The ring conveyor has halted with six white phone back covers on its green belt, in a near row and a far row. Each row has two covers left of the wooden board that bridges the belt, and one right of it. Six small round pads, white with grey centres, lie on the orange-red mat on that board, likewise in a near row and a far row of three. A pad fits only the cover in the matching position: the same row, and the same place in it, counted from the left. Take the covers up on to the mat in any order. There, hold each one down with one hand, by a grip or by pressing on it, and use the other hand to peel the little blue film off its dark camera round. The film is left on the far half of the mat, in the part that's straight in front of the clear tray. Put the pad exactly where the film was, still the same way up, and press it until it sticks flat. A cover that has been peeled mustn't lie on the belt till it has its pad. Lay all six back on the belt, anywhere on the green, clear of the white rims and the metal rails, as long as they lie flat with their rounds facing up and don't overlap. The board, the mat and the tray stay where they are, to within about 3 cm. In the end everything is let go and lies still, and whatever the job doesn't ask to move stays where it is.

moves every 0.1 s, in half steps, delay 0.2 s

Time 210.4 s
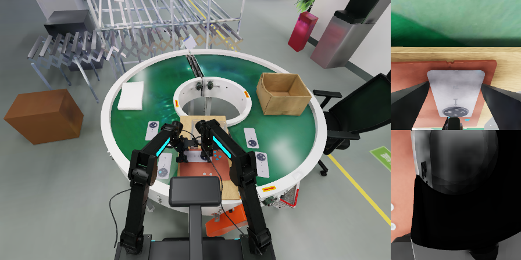C549 R525708384499600501494499600011 L499712384543590501497500600074

R543492512498476499490
R543494512498478499490
R533492509498486499490
R524498505498486499490
R519502501498486499490
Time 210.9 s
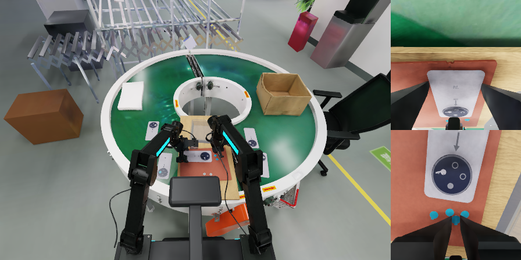C549 R538707390500600501481499598011 L499712384543590501497500600074

R519502504500488500490
R519502504500492500490
R512498501500494500490
R504502498
R498506496
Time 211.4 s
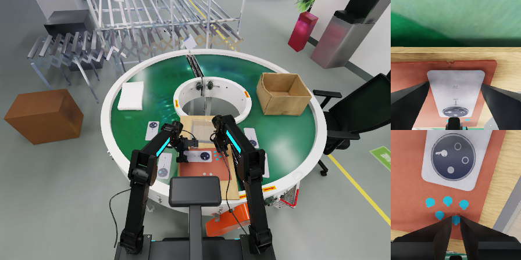C549 R542709391500600501474500597011 L499712384543590501497500600074

R498508496
R498506496
hold
R497494498
R498494499
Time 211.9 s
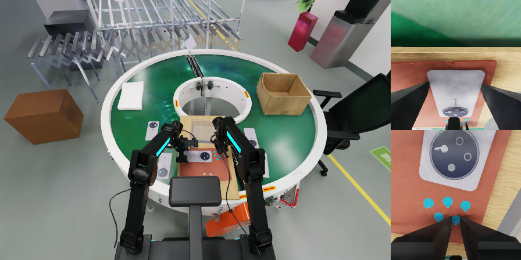C549 R543712391500600500473500596011 L499712384543590501497500600074

R497494498
R497494498
R497494498
R498494499
R498494499
R500496497
R498496499
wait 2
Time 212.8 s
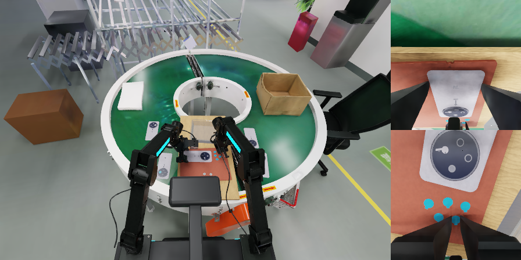C549 R542712391500600500472500596011 L499712384543590501497500600074

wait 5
R500500500499500502514
R502500501500500500513
R497484493500500500509
R494468488
R478466465
R464476447
R457484440
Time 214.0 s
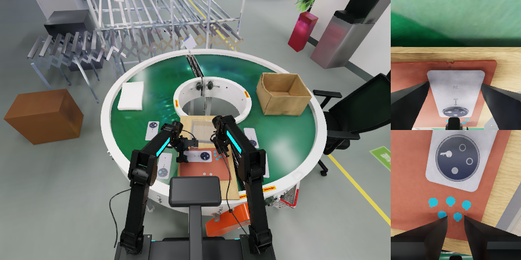C549 R542709390500600500472500596023 L499712384543590501497500600074

R458492442
R460494442
R468498455
R469502458
R467504454
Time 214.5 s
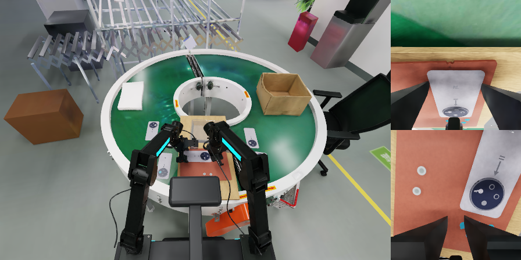C549 R531704374500600499471501596023 L499712384543590501497500600074

R469506453
R470506459
R477510466
R481512472
R491508486
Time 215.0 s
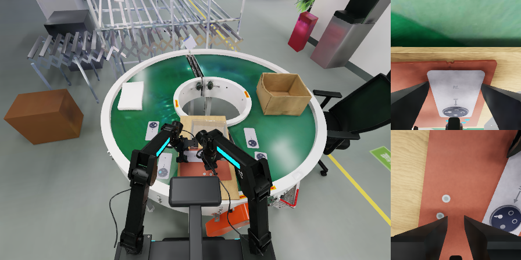C549 R524705362500600499471500596023 L499712384543590501497500600074

R493510493
R494514491
R496512492
R498512499
R500514503
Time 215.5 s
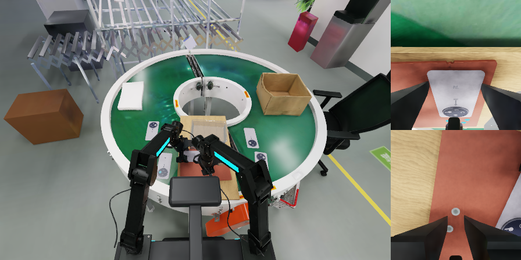C549 R521707358500600500472500596023 L499712384543590501497500600074

R503514502
R503516502
R503518502
R503514502
R503514502
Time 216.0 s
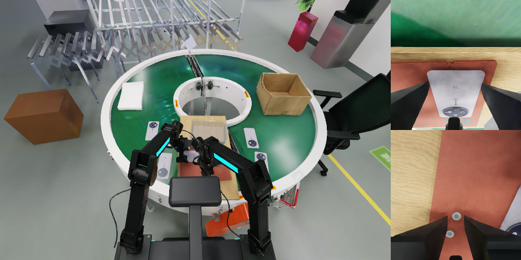C549 R520709357499600500472500596023 L499712384543590501497500600074

R503516502
R503514502
R503510502
R504508501
R504506501
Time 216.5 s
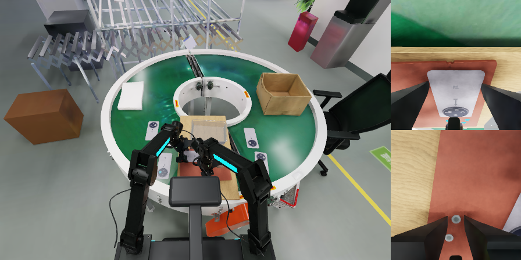C549 R520711358499600501472499596023 L499712384543590501497500600074

R503504500
hold
hold
R502502501498500499477
R502502501498500499477
R501502498497500500489
